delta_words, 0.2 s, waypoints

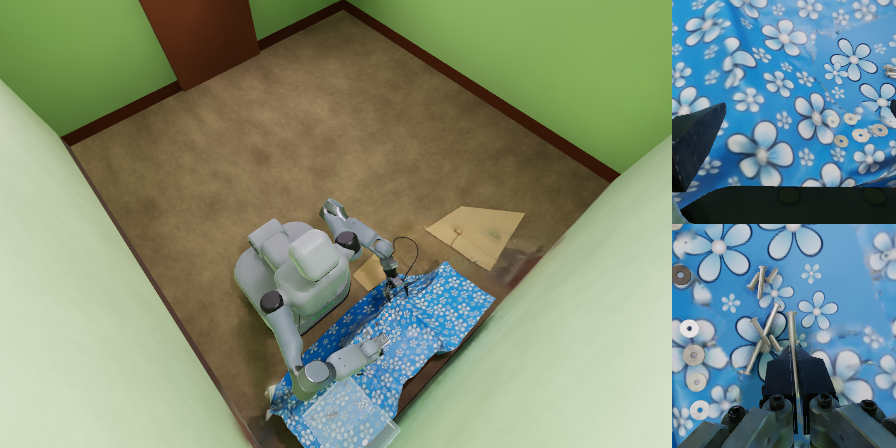R 223 1799 262, 28 94 20, 58 0 -82, 3. L 337 1752 486, 31 59 -75, -91 -4 -41, 101. Camera 1860, 0 88 48, 100 0 0

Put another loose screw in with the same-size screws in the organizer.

R right 0 close 2
